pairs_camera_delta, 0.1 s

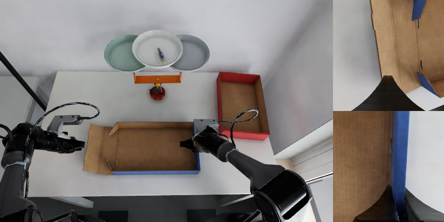R 120 146 855, -4 31 95, 100 0 4, 9. L -314 129 752, 29 28 91, 96 -4 -29, 0. Camera 850, 3 -48 -87

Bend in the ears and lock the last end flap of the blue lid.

R: position x=+1 y=+4 z=+4 rotation rx=-1.0 ry=+0.6 rz=+0.4 grip=-9 | L: position x=+0 y=-2 z=+6 rotation rx=-0.5 ry=+5.0 rz=-2.1
